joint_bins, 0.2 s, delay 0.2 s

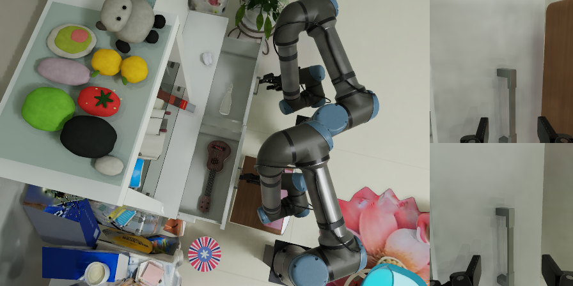R joints -143 -166 -141 67 126 46, 243 -564 213, 71 -1 -71, -71 0 -71, 66. L joints -148 -161 -137 56 128 41, 239 -48 213, 71 0 -71, -71 0 -71, 54. Camera 331 201 1658, 6 -26 -96, -97 -23 0

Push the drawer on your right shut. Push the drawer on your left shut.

129 127 129 129 127 129 65 128 128 128 128 128 128 64
